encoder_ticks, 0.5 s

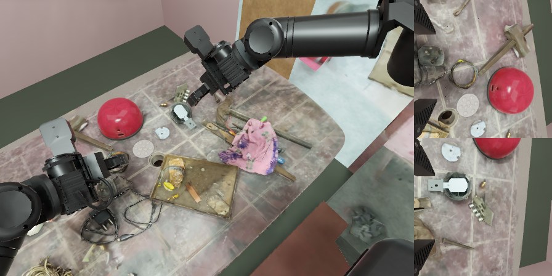R joints -113 -47 120 -85 -136 36 -42, 624 -288 159, 49 -9 -87, 1 -99 11, 92. L joints -85 38 -80 -87 128 47 56, 596 85 147, 48 -14 -87, -24 -97 2, 94. Camera 181 73 752, 43 -36 -83, -64 -77 0
767,1510,3415,1086,496,2454,1567,92,1085,2479,1142,1061,3505,2581,2686,94

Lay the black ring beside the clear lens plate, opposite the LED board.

done
